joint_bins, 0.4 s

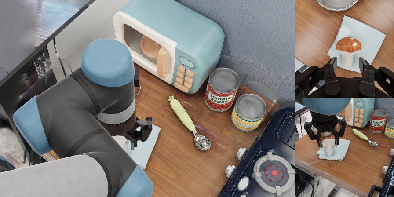R joints -193 -107 152 -135 -90 -51, 275 74 54, 0 0 -100, 61 -79 0, 46. Camera 19 -185 847, 41 30 -86, 59 -81 0

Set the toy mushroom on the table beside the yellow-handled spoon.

128 132 130 123 128 128 137
